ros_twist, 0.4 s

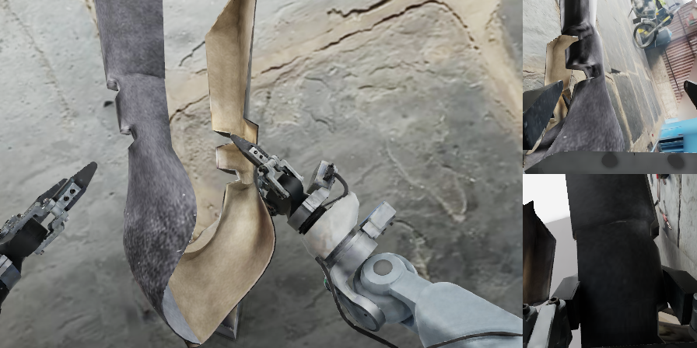R 496 6 292, 79 60 8, -5 20 -98, 58. L 407 182 560, 71 -67 -22, -17 -47 87, 100. Camera 102 38 1428, 29 -5 -95, -18 -98 0

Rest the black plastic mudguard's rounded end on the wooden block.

right_twist: {linear: {x: -0.010, y: -0.030, z: -0.076}, angular: {x: -0.70, y: 0.15, z: 0.08}}
right_gripper: {position: 0.017}
left_twist: {linear: {x: -0.010, y: 0.045, z: -0.001}, angular: {x: 0.00, y: 0.00, z: 0.00}}
left_gripper: {position: 0.101}
